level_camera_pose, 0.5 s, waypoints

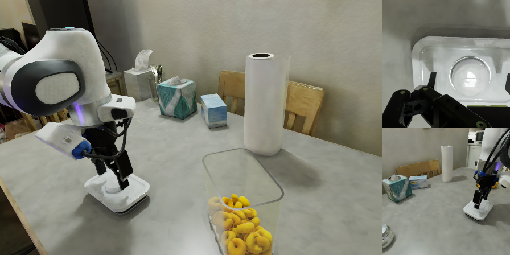R -218 387 488, 1 100 1, -77 0 64, 87. Camera 440, -3 47 88, 100 7 0
R446597372501600501423500564087

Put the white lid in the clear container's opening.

R446598373500600500423499564088
